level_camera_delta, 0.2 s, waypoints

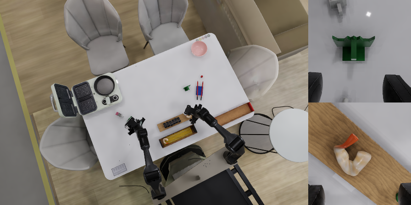R 281 1416 113, -11 99 6, 41 -1 91, 64. L -157 1387 46, -35 87 35, 70 0 71, 48. Camera 1497, -1 99 15, 100 1 0

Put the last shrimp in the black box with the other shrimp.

R491505500499522500497 L500500500500500500499
